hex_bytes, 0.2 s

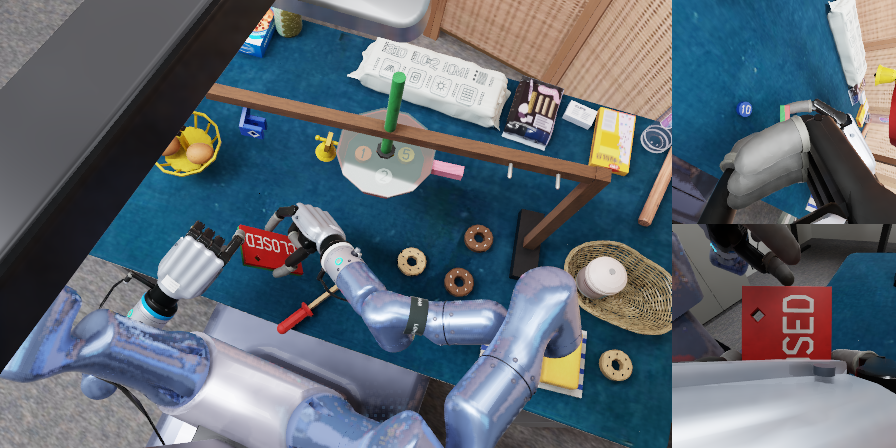R -110 933 294, -84 46 -29, -22 21 95, 79, tips -23 58 137, -29 155 136, -29 83 76, -47 87 73, -63 88 64. L -181 884 291, 54 67 50, 62 -72 31, 37, tips 33 80 134, 38 136 133, 36 85 76, 53 87 71, 70 91 66. Camera 1083, 0 94 35, 100 0 0

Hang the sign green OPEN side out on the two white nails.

800800800800800800AAC8008008008008008008008008008008008008008008007AB81388C8117F27F7A1B800800800800800800800800800800800800800800800
